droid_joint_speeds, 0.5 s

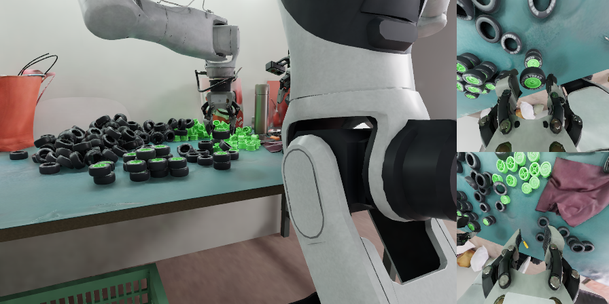R joints -17 -33 6 -115 8 46 49, 388 -146 176, 25 28 -93, 15 -96 -25, 45. L joints 35 -50 -13 -112 31 38 -83, 290 133 108, 0 -1 -100, -50 -87 1, 51. Camera -503 471 248, 89 -40 -23, -41 -91 0

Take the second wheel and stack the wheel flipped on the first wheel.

[1.08, -0.54, -1.16, 0.56, 1.22, 0.35, -0.27, 0.66, -0.11, 0.00, 0.19, 0.08, -0.17, 0.00, 0.22, 0.71]
